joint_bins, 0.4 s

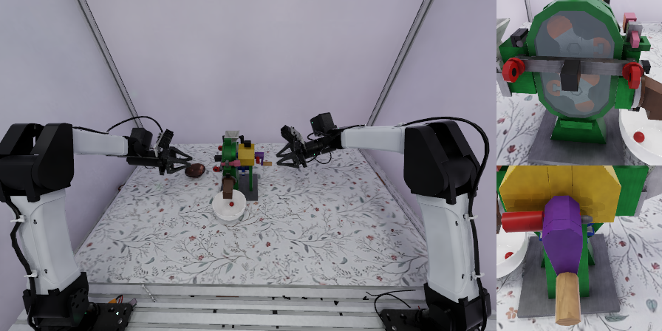R joints 19 127 99 -22 -56 -48, 460 -97 150, 6 90 -43, 100 -5 3, 41. L joints 0 121 82 -25 78 65, 434 238 162, 9 -98 -19, -100 -9 0, 33. Camera -74 2 598, 74 3 -67, 2 -100 -2

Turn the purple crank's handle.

124 125 127 123 126 123 114 128 128 128 128 128 128 91
